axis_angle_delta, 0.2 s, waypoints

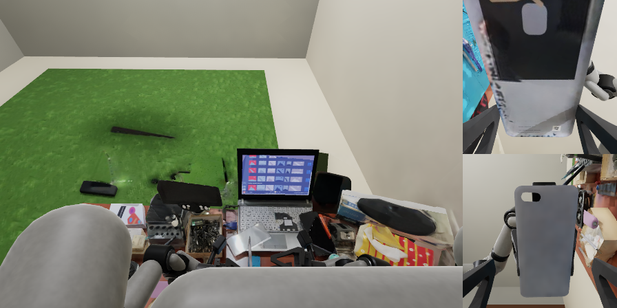R 280 -55 206, 16 99 1, 0 0 -100, 89. L 240 16 203, -14 -99 0, 0 0 100, 71. Base. Camera 64 60 863, 70 0 -72, 0 -100 0

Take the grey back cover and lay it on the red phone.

right position: 0.3 1.7 -0.2; rotation: -0.86 -0.02 -0.51 1.2; gripper: 9.0
left rotation: 0.78 -0.15 -0.61 0.1; gripper: 6.3
base: 0.0 0.0 0.0
